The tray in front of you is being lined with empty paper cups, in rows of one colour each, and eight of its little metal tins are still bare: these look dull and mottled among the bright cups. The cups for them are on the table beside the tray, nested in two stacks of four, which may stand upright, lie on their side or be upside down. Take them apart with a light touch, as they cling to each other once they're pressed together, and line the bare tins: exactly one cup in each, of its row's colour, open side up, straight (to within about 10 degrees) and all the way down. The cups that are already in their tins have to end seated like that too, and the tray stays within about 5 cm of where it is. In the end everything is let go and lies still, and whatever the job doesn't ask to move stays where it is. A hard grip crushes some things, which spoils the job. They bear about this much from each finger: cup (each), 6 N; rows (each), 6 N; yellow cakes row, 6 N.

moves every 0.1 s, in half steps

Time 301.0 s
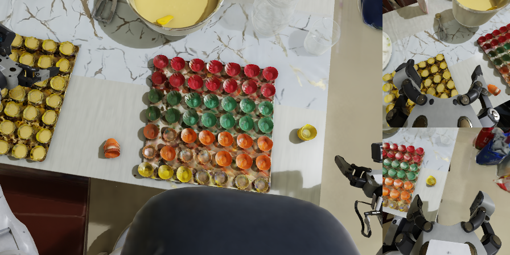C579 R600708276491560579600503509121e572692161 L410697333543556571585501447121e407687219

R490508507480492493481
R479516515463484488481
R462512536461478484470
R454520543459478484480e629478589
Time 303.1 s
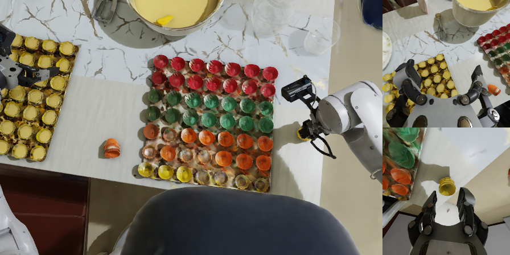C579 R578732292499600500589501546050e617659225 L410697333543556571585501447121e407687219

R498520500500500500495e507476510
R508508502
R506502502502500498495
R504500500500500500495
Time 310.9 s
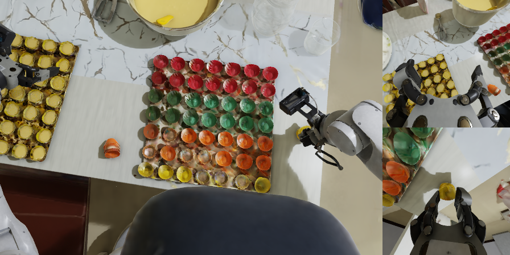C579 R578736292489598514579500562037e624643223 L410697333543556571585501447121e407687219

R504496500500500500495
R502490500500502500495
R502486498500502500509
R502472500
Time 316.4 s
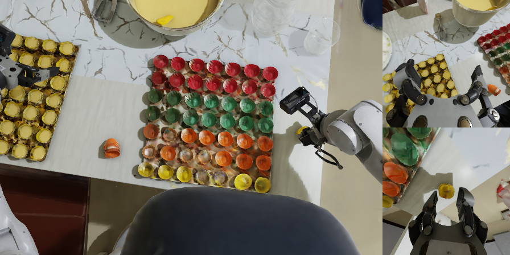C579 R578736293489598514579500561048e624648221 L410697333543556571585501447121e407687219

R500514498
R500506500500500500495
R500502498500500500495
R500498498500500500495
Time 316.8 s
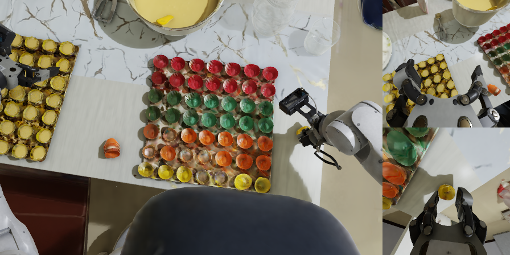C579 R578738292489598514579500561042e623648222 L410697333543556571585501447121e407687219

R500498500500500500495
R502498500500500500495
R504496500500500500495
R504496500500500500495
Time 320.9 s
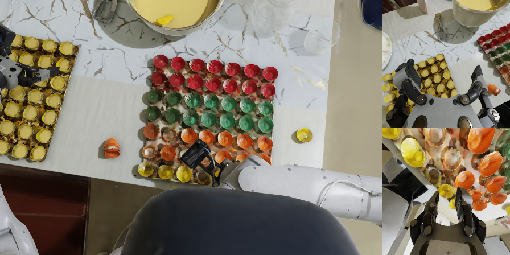C579 R520736263487598512567500574040e604659242 L410697333543556571585501447121e407687219

R498494496e500486508
R500482498e501480510
R512472509
R523472511
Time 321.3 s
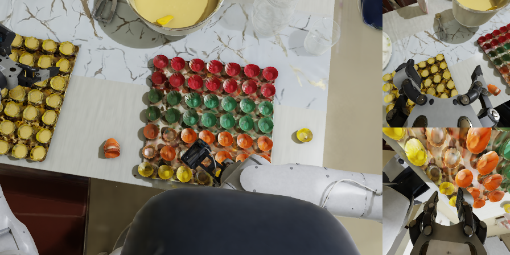C579 R521733263487598512567500574044e606655242 L410697333543556571585501447121e407687219

R549480525
R568490536
R593496549500502500505
R611498558500502500505
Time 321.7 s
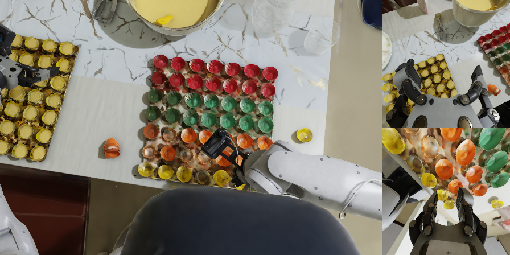C579 R535731270486598511566501576047e614650235 L410697333543556571585501447121e407687219

R621498563500506498505
R621498563502506498500
R619498563
R621500561
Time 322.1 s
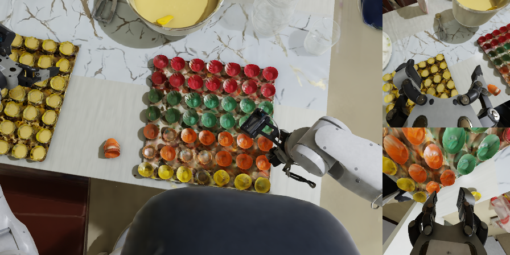C579 R558731282486598511566501575050e622645226 L410697333543556571585501447121e407687219

R609500556
R599498550
R576508538e505508484
R560518529e501514490
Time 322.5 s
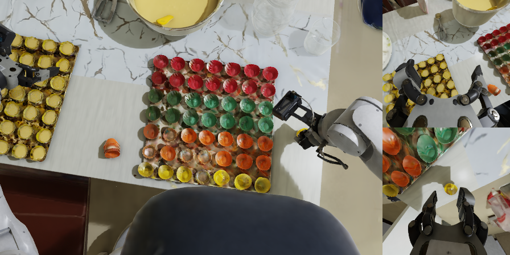C579 R575732291487598512567500574050e624644222 L410697333543556571585501447121e407687219

R532524510
R516522503
R504512498
R500508496
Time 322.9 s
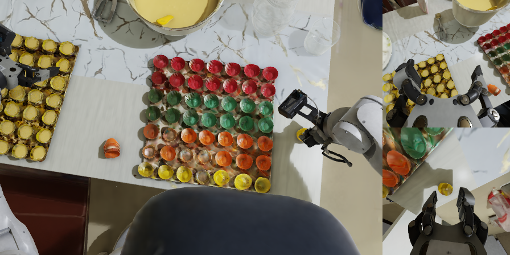C579 R578734293487598512568500574050e624645222 L410697333543556571585501447121e407687219

R500504496
R500502496
hold
R500502496
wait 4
R500510498
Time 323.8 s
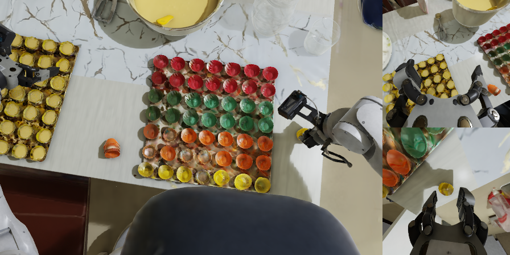C579 R578735292487598512567500574050e624645222 L410697333543556571585501447121e407687219

R500518494
R498522494498500500495
R498524496498500500495
R498518500
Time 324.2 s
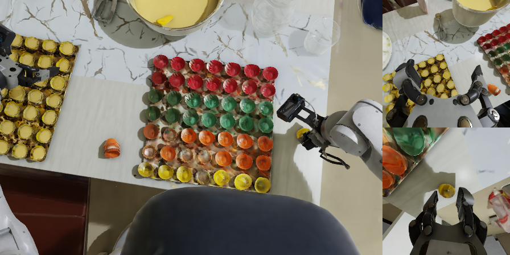C579 R579739291487599511567500574046e624646222 L410697333543556571585501447121e407687219

R498514500
R498506502502500500495
R496502502500500500495
R496498500500500500495
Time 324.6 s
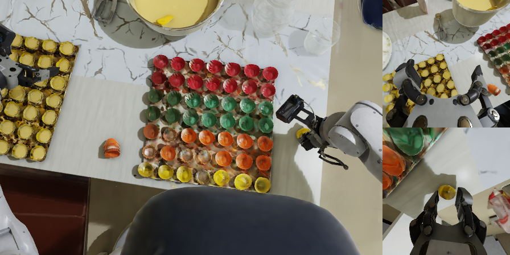C579 R578740291487598511567500574042e624647222 L410697333543556571585501447121e407687219

R498496502500500500495
R500496502500500500495
R500496502500502500495
R500494504500502500495
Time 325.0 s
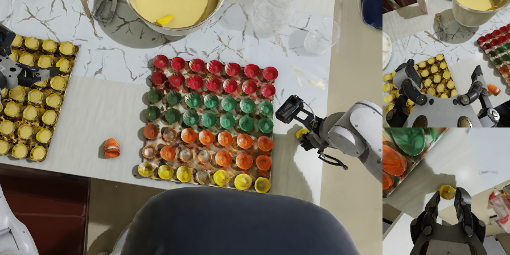C579 R578740291487599511567501574035e624647222 L410697333543556571585501447121e407687219

R500494504502500500495
R500488504502500500495
R500484502500500500495
R502470504500500500509
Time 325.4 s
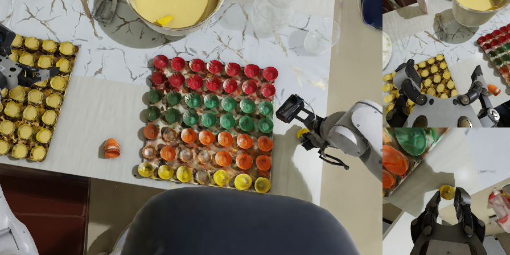C579 R578738291487599511567501574034e624646222 L410697333543556571585501447121e407687219

R502458504
R480448497502498500500
R461442488502496500500
R429462476502494502500
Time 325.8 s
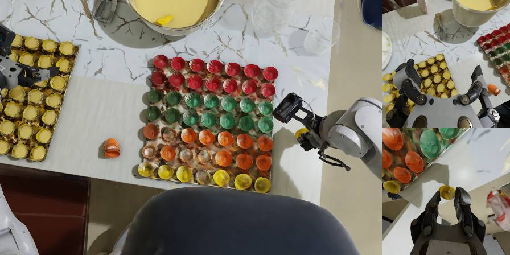C579 R573729289487599511566500575034e625644222 L410697333543556571585501447121e407687219

R410484469502494502500
R396498458500492500500e480528527
R394502456498492500500e474532533
R390500456498492502500
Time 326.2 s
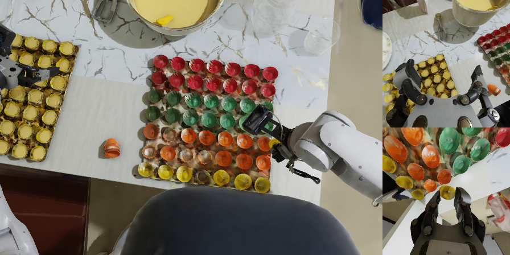C579 R556728282487599511564500577034e622647226 L410697333543556571585501447121e407687219

R392498458500490502500
R392500456498490502500
R394502454498492502500
R392502454500492502500
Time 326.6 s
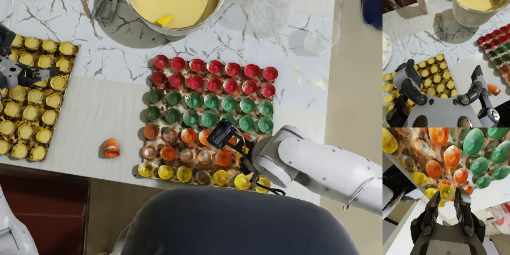C579 R533727274486598511561500580034e612653236 L410697333543556571585501447121e407687219

R393502452498490500500
R396500454498490500500
R400500458500492502500
R422512466500492502500e439500547
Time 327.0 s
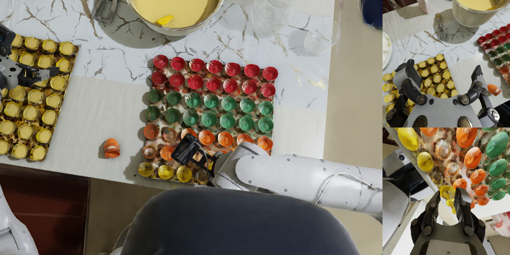C579 R514728265485598510557501582034e600657245 L410697333543556571585501447121e407687219

R439522473498492500500e448494539
R470522490500494498500
R484518497
R496512498
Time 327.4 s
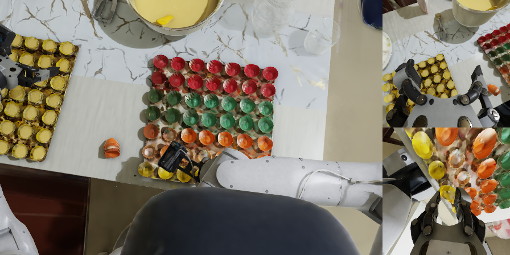C579 R508732263485598509554500584034e595657249 L410697333543556571585501447121e407687219

R496506498
R496502498
Re498492506
Re498492506
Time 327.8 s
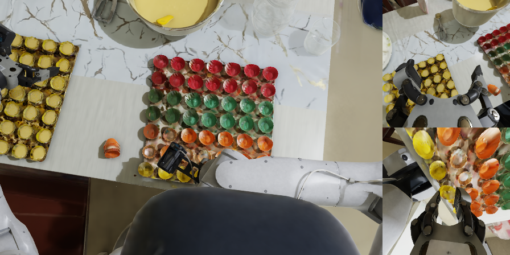C579 R508732263485598508554501584034e594657250 L410697333543556571585501447121e407687219

hold
hold
hold
R502506500
R504514498
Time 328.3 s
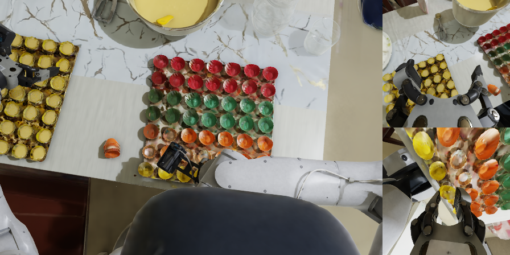C579 R508733263485598509554500584034e594657250 L410697333543556571585501447121e407687219

R504520496
R504522496
R504516496500500500514
R502508496500500500510e500490506
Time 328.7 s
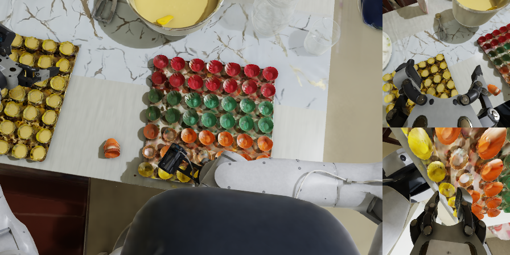C579 R508736263485598509554500584042e594658250 L410697333543556571585501447121e407687219

R502494496498500500505e500482508
R502480502
R500484502
R500494502
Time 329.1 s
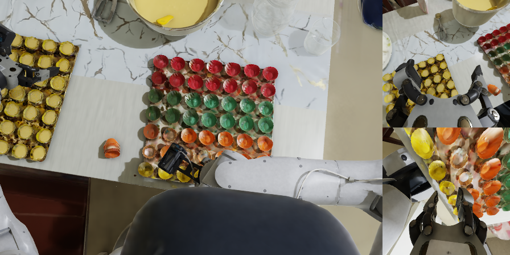C579 R508734263485598509554501584045e594655251 L410697333543556571585501447121e406687219

hold
hold
R506480500502502500500 L509506488498518508491
R510462501 L515514477497534518491
R536452506506508504500 L518524465495540522485e431456484
